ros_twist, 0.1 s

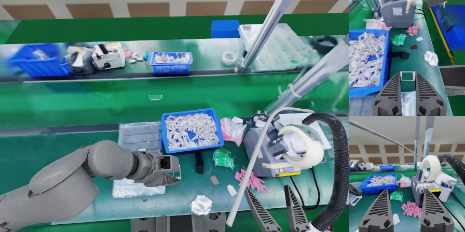R 306 -255 160, 94 1 -34, 0 -100 -2, 119. L 368 22 58, 2 -50 -87, -100 -5 1, 50. Camera 306 36 651, 46 -1 -89, -1 -100 1

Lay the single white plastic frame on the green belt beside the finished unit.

right_twist: {linear: {x: 0.000, y: 0.000, z: 0.000}, angular: {x: 0.00, y: 0.00, z: 0.00}}
right_gripper: {position: 0.119}
left_twist: {linear: {x: 0.009, y: 0.013, z: 0.035}, angular: {x: 0.01, y: -0.03, z: 0.01}}
left_gripper: {position: 0.044}
